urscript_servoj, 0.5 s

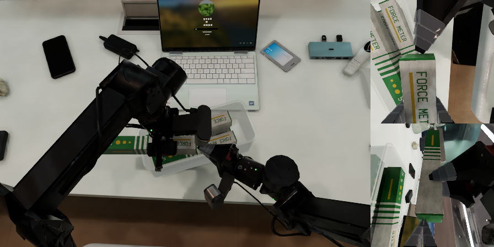R joints 43 94 30 64 -20 -91, 284 27 168, 47 88 -2, 1 1 100, 0. L joints -33 105 106 -86 8 56, 286 98 182, -1 -16 -99, -100 -2 2, 32. Camera 3 4 850, 45 9 -89, 5 -100 -7
servoj([0.7476, 1.6384, 0.5218, 1.1256, -0.3551, -1.5839]) # right
rq_move(255) # right
servoj([-0.5751, 1.8257, 1.8544, -1.5094, 0.1356, 0.9798]) # left
rq_move(163) # left

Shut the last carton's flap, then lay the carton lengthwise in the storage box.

servoj([0.6709, 1.5417, 0.4510, 1.1044, -0.4112, -1.5820]) # right
servoj([-0.5799, 1.8280, 1.8545, -1.5043, 0.1357, 0.9704]) # left
rq_move(176) # left
